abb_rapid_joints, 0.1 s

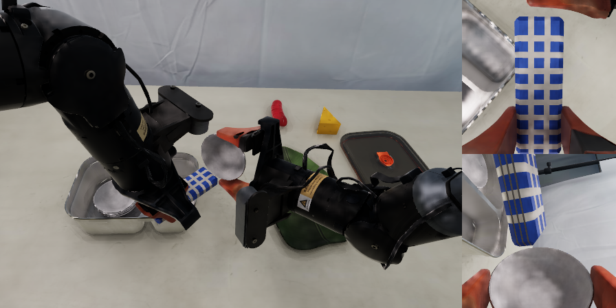R joints 35 104 -30 -19 -58 -70, 318 -6 151, 63 75 -20, 28 3 96, 77. L joints -44 87 -64 -3 59 5, 231 72 161, 15 -17 -97, -72 -70 1, 33. Camera -7 -6 485, 71 -1 -70, 1 -100 2
T_ROB_R: MoveAbsJ [34.6,103.8,-30.4,-19.2,-58.5,-69.6], vmax, fine, tool0;
T_ROB_R: g_MoveTo 77.5;
T_ROB_L: MoveAbsJ [-44.1,87.1,-64.4,-2.6,59.4,4.8], vmax, fine, tool0;
T_ROB_L: g_MoveTo 33.0;

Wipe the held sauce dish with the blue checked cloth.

T_ROB_R: g_MoveTo 65.0;
T_ROB_L: MoveAbsJ [-44.2,86.7,-64.4,-2.5,59.4,4.5], vmax, fine, tool0;
T_ROB_L: g_MoveTo 19.9;
